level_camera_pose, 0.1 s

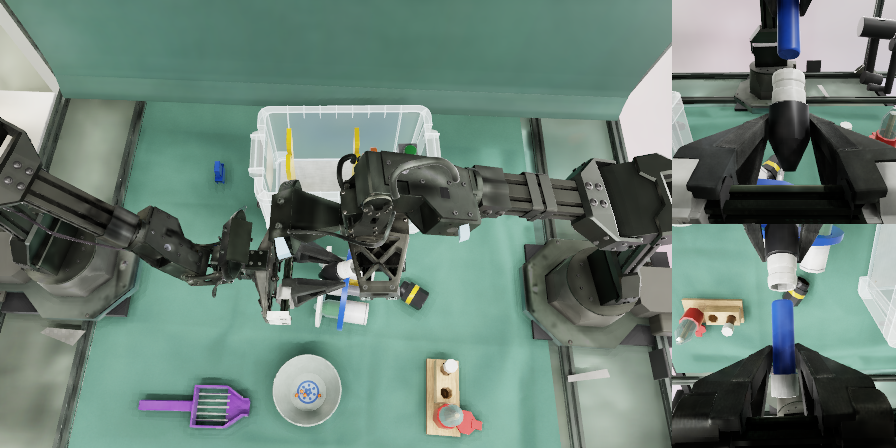R 68 630 227, 11 99 -1, 2 0 100, 16. L 9 702 229, 100 -2 -4, -4 0 -100, 25. Camera 924, 1 92 40, 100 -1 0
R517657307511599499502500600016 L502675307600498496496500400025

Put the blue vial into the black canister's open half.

R517660307514599500502499600000 L502675307600498496496500400000
